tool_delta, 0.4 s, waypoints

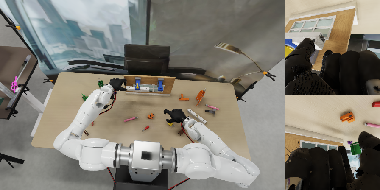R 195 1123 475, -63 77 0, 16 13 -98, 36, tips -28 -129 205, -22 -170 200, -21 -125 110, -6 -125 109, 8 -117 98. L -103 1028 664, 74 68 5, -12 6 99, 29, tips -16 123 206, -5 161 199, -19 123 108, -9 124 93, 8 116 92. Camera 1262, 2 86 50, 100 -2 0

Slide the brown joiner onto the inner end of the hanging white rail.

R546521491473527467507t498502501i499498501l500500500 L500500500500500500502t500500500i500500500
